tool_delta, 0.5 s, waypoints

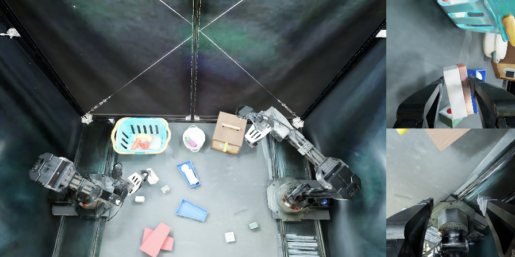R 296 1000 427, 2 100 -3, 75 0 66, 61. L -201 1185 323, 45 57 69, 51 -80 32, 35. Camera 1252, 1 90 43, 100 -2 0

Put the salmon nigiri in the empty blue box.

R500500500500500500501 L503482509496511513489
